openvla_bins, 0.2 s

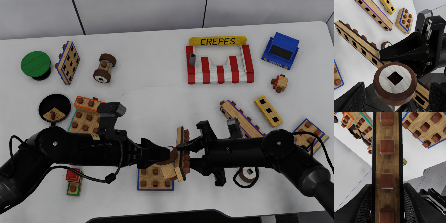R 39 96 783, -78 10 61, 31 92 24, 31. L -28 83 713, 77 11 62, 63 -2 -78, 66. Camera 940, 0 -40 -92

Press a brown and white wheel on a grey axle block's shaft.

128 128 128 128 128 128 0 126 128 126 128 128 128 170
